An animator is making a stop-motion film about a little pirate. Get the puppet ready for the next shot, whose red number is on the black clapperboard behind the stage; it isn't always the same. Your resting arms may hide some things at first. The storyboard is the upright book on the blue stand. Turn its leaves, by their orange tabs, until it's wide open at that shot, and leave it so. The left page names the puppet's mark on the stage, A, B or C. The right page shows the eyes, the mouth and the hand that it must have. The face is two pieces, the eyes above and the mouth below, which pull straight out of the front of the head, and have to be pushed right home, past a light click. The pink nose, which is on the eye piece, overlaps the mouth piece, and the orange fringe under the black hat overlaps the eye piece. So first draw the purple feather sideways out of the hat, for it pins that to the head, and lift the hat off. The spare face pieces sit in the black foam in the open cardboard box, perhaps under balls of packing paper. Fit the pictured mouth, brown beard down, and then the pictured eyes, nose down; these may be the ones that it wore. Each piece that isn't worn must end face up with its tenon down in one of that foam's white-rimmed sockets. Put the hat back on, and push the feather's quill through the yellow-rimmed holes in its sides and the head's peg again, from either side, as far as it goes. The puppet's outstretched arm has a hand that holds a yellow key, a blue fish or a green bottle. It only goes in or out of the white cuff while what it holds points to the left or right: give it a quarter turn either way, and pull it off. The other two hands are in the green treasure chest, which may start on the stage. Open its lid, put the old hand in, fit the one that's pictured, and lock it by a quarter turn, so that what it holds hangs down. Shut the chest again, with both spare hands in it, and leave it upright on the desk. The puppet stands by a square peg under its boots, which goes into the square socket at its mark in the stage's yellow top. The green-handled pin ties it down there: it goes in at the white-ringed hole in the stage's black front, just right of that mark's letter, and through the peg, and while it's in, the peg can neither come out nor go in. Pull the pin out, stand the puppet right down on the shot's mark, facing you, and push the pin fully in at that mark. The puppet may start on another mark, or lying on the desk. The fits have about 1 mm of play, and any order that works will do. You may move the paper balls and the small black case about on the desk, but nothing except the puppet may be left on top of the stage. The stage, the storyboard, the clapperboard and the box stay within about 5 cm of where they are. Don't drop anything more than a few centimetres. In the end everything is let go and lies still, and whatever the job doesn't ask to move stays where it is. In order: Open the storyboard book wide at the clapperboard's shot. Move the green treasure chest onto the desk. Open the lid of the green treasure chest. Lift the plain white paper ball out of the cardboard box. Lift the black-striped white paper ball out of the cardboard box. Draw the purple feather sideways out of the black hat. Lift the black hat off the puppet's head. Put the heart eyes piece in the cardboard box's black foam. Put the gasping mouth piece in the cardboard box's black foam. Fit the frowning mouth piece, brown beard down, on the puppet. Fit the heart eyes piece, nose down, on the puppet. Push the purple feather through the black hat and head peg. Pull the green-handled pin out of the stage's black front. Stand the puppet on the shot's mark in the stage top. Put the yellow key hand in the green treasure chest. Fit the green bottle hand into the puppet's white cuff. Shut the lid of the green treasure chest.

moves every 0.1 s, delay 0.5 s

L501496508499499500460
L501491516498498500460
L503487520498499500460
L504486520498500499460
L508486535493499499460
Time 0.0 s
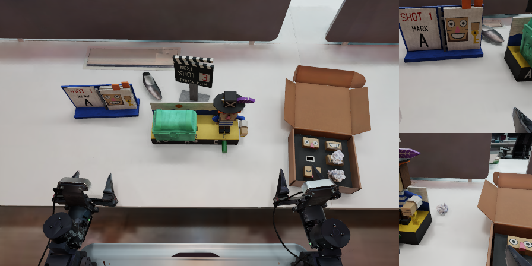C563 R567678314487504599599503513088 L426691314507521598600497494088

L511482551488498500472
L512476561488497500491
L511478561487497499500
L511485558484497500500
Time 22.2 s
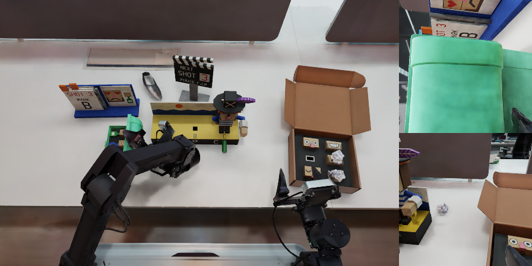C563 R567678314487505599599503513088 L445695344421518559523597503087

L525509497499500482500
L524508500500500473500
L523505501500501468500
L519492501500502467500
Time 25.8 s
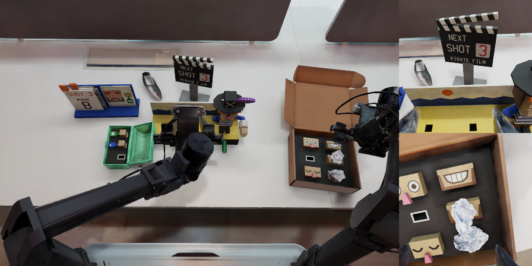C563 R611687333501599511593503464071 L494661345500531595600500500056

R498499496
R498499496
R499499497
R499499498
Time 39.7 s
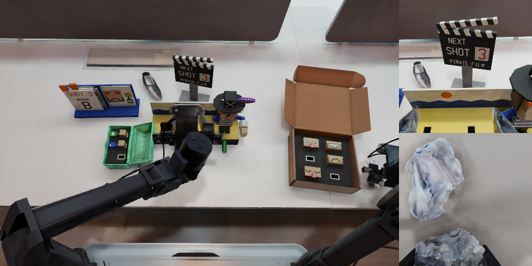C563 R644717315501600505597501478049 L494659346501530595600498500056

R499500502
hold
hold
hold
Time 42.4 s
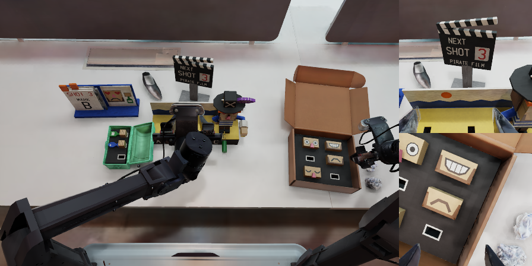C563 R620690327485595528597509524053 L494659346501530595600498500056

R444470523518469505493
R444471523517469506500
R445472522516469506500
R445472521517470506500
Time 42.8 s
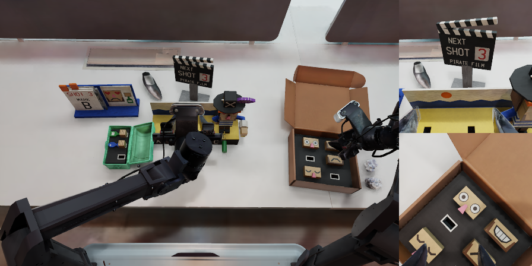C563 R599680336466586537579506561042 L494659346501530595600498500056

R444472520517470506500
R446475519516471506500
R447478518515472505500
R456493513509482504500
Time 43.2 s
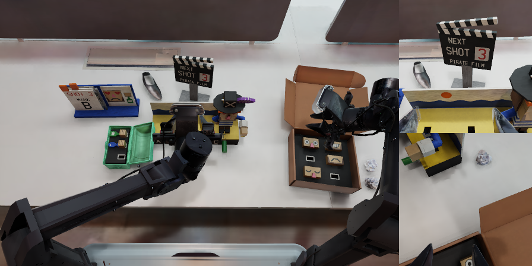C563 R576668347443573537545491589033 L494659346501530595600498500056

R463506508504491503500
R480507505502497502500
R493502504
R500497501
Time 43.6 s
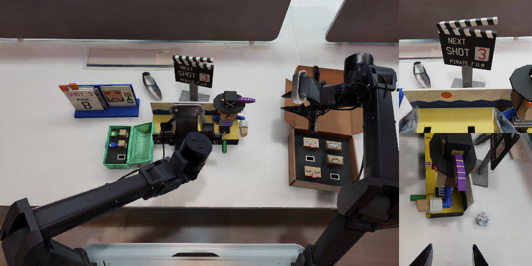C563 R555658356426563526511473596033 L494659346501530595600498500056

R500497500
R499497499
R500497499
R500497499
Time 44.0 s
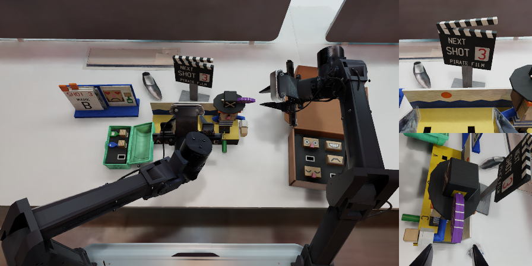C563 R543660358422559520499467594033 L494659346501530595600498500056

R499498499
R499498499
hold
hold
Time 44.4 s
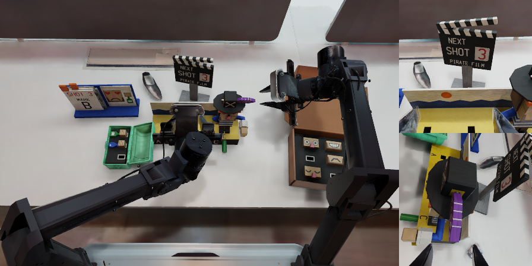C563 R543660359422559520499467594033 L494659346501530595600498500056

hold
R494504503501500500500
R488507507503500500500
R484510508503500499500
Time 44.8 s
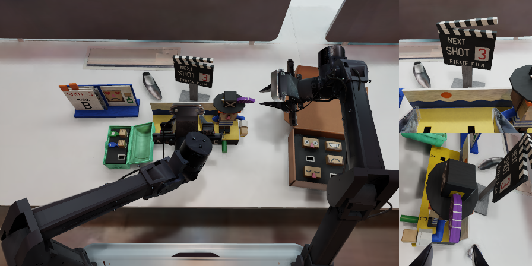C563 R543659359421559520500467594033 L494659346501530595600498500056

R484511507
R486512505500501499500
R486514503
R492509502
R497504503
R501501503501501498495
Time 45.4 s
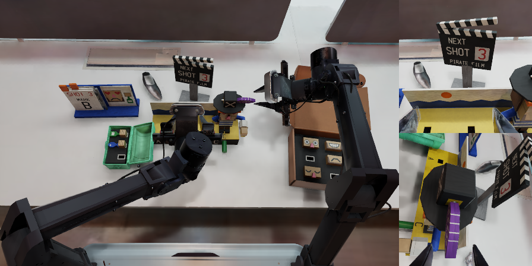C563 R538662360421557521499465594033 L494659346501530595600498500056

R502502502500501498495
R502503502500501498492
R502503502500501498492
R502502502500500499492
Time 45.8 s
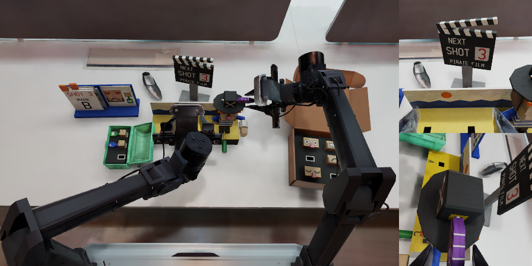C563 R534666360420557520499466594033 L494659346501530595600498500056

R501501501500500500492
R500501500500500500492
R500502500500500500492
R500502501500500500494
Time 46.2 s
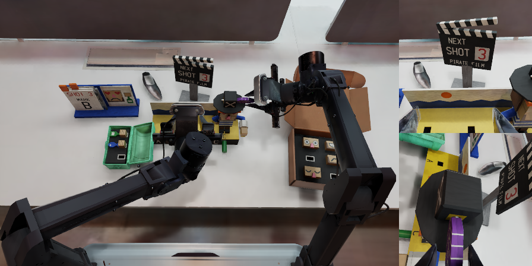C563 R534665360421557521500466594024 L494659346501530595600498500056

R501501500500500500495
R500501500500500500495
R500501500500500500495
R500501500500500500506
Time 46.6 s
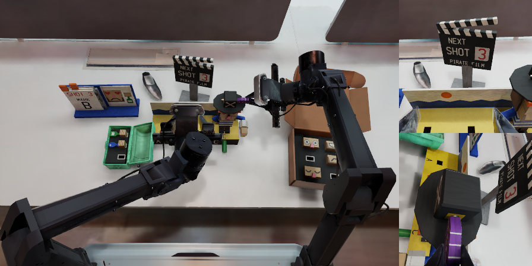C563 R534665360421558521500465594014 L494659346501530595600498500056

hold
hold
hold
R510501498498500500500
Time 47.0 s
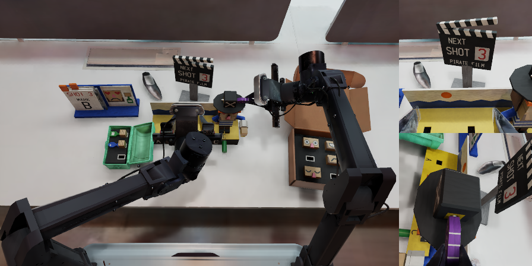C563 R534665361421558521500465594012 L494659346501530595600498500056

R519502495
R525501496
R526500498
R528498500
R529496500501499501500
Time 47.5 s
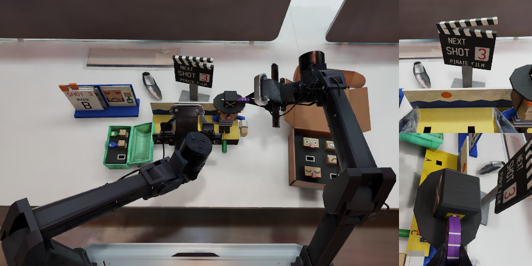C563 R534665361421557521500465594012 L494659346501530595600498500056

R529491496502504502506
R527486492502510504500
R512486484501520507500
R498487478499528509500
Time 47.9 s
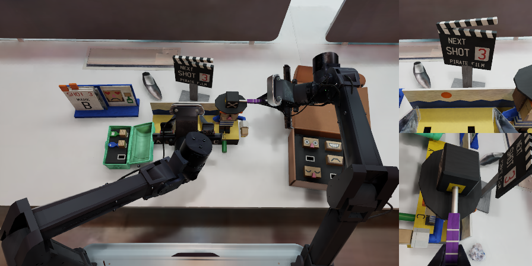C563 R544666360422559521501467594010 L494659346501530595600498500056

R490495478498532511500
R490503480498533511500
R492513482497534511500
R493516482497534511500
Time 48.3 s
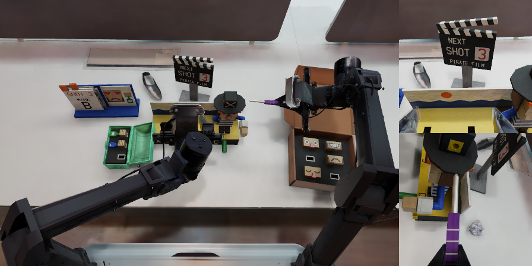C563 R556666358424559529510468594010 L494659346501530595600498500056

R495521482498535511500
R496525482499535511500
R497531483499536510500
R497534483499536510500
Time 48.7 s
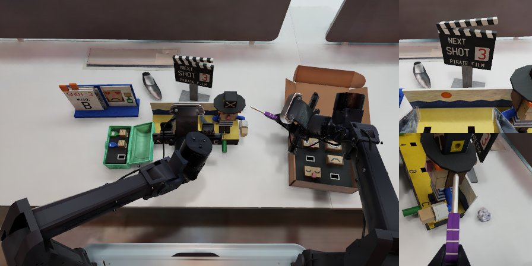C563 R553669346435554554548475584010 L494659346501530595600498500056

R498541482499536510500
R499546482500536510500
R500541486502531510500
R501534491504526509500
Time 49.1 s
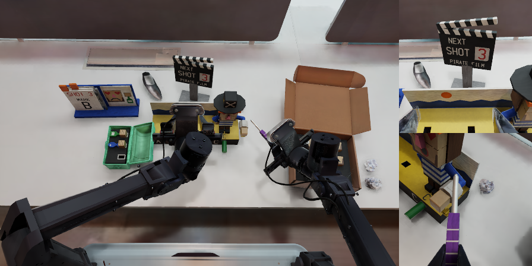C563 R550682336458554573581485557010 L494659346501530595600498500056

R499520499506517508500
R498511504506511507500
R498510505505505505500
R499515503502502502500
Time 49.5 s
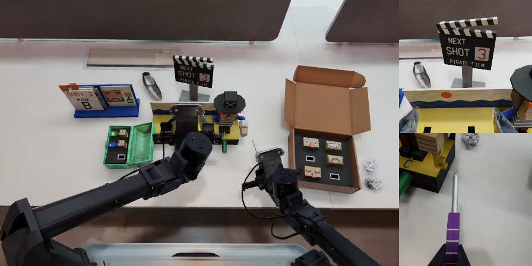C563 R548702326487557581598492521010 L494659346501530595600498500056

R499508503 L518500501
R498498504503501502500 L535500502
R499496503502501502500 L553502502
R499496503 L560503503
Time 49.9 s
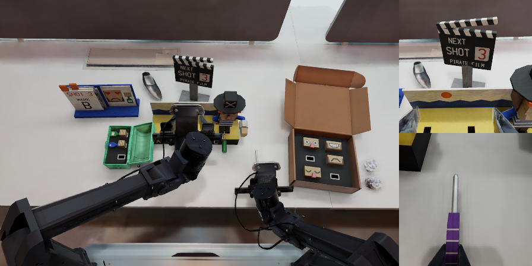C563 R548713323500555583600497503010 L494659346501530595600498500056

R499497503 L555503503
R499497503 L545503502500498501500
R499497503 L523502502500497501500
R499497502 L506502500
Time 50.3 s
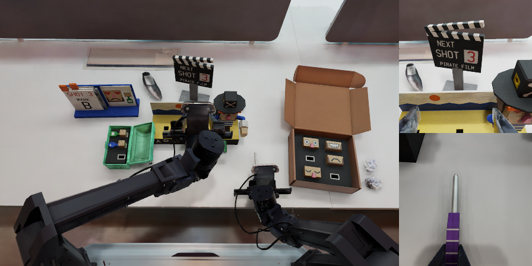C563 R549717323500555583600497502010 L503659347502530596600498499056

R500498501 L498500500
L498499501
hold
hold
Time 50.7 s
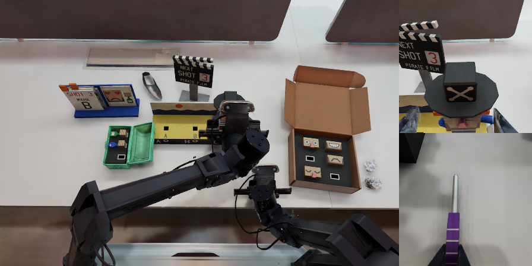C563 R548717323500555584600498501010 L522660348502530595600498498056

hold
hold
hold
hold
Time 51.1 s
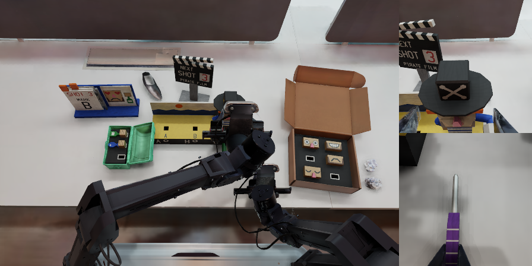C563 R548717324500554584600499501010 L524660348501530595600499500056

hold
L500502508
L501503515500501499500
L501505519
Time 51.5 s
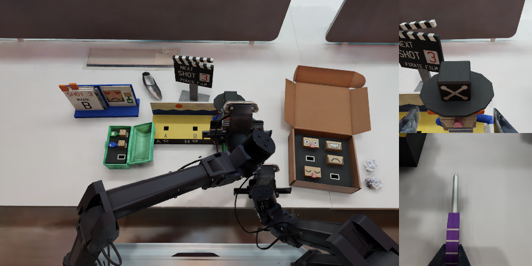C563 R548716324500554584600499501010 L524660348500530595600499500056

L502504519500503498500
L503503518500503499500
L504503518
L502504518
L501505518
L502502511
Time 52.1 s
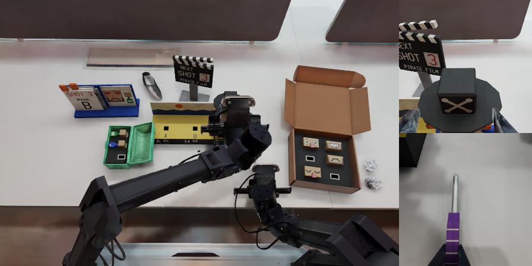C563 R548716324500554584600499501010 L523662353499530595600498502056

L503499504
L504498500500501499494
L504498499500501499494
L503499499500501500488
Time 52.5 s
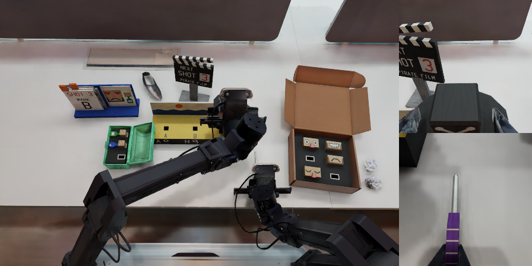C563 R548716324500554584600499501010 L522664360500530595600498500056

L503500499500501500488
L502500499500501500488
L502500499500501500488
L501500500500501499488
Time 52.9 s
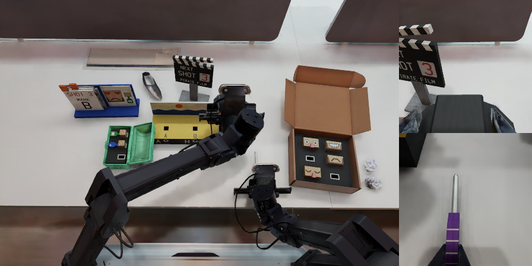C563 R548716324500554584600499501010 L522664363500530595600498501054

L500499500500500500488
L500500500500500500494
L500500500500500500494
L500500500500500500494
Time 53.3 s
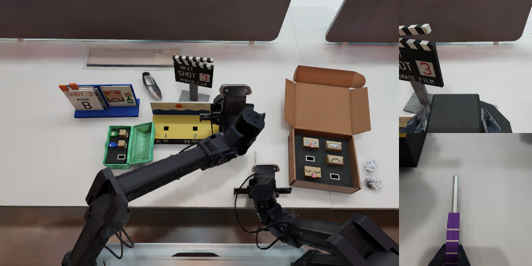C563 R548716324500554584600499501010 L523664363501530595600498500038

L500500500500500500504
hold
hold
R500500500500500500516 L499492500499500501500
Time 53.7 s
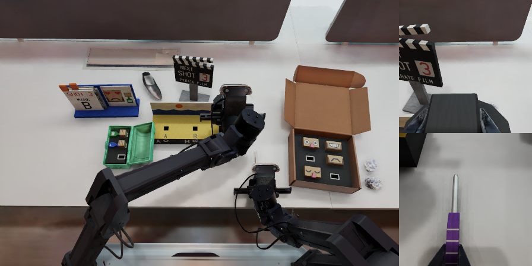C563 R548716324500554584600499501010 L523664363501530595600497500036

R500500500500500500516 L498485499
R499490493501500500510 L499478499
R499479485 L499475500
R491469492506501499538 L490473500
R484467501509501498538 L480477499500500499500
R474457515516501499523 L460483497
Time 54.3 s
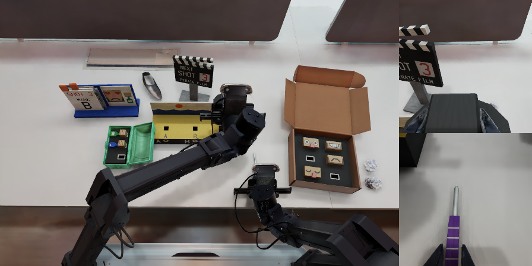C563 R548716324500554584600499501015 L523664363501531595600498500036

R469450523521501500505 L443483496
R466445527524501500500 L437486494
R465442528525500500500 L438488491501499498500
R467444529524500500500 L440493487
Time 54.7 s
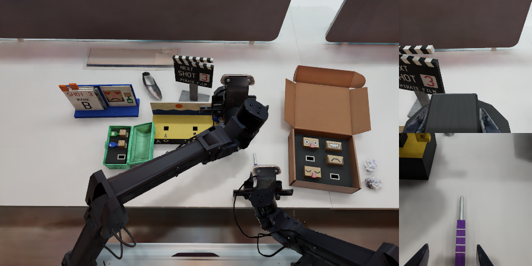C563 R546707321500549587600499501049 L522655362502531595600498499036

R468447529523500500500 L441496484
R479463531516500499500 L442500482
R488478533510499499500 L443502480
R495491521504499499500 L445505478
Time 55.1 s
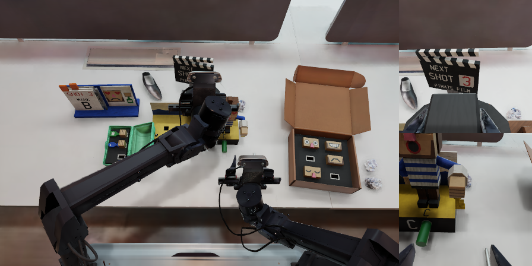C563 R534690330501525597600498500062 L500650360501532595600498500036

R495496507 L446508476
R495498501 L448512474
R495498501 L449515473
R496498500 L452518472
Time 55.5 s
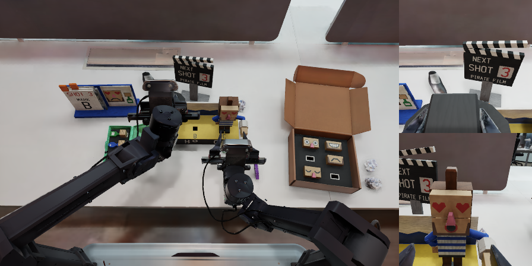C563 R524675340501502600600498499062 L479650354501533594600497500036

R496498500 L454521472502501500500
R497499500 L464520476
R498499500 L472516481
L486508490
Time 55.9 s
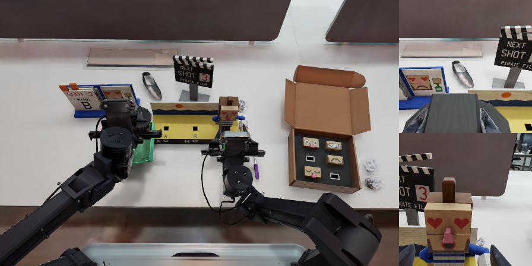C563 R524673345503500600600498497062 L455654342501533595600496501036

L496504497
L502502500
hold
hold
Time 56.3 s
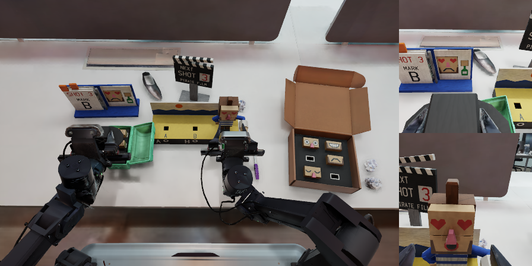C563 R523673345501499600600498499062 L438661332500531595600496502036

hold
hold
hold
hold
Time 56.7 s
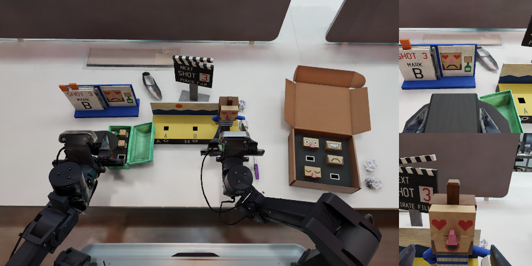C563 R523673345501499600600498499062 L435663329501531595600495500036

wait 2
R498501508500499501500
R497502516499498501500
R498503521
R500504522499499501500
R501504521499499502500
R502502521
R502502513
R501502504
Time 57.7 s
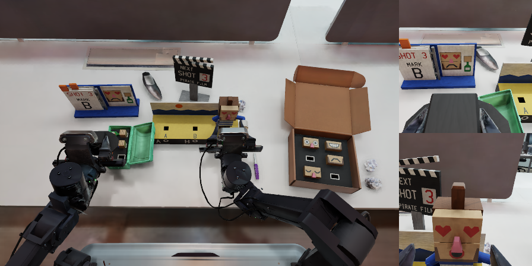C563 R522673348499499600600498501062 L435664329501531595600495500036

R501502500499501501460
R501502500499501501460
R501501500499501501460
R501501500499500500460
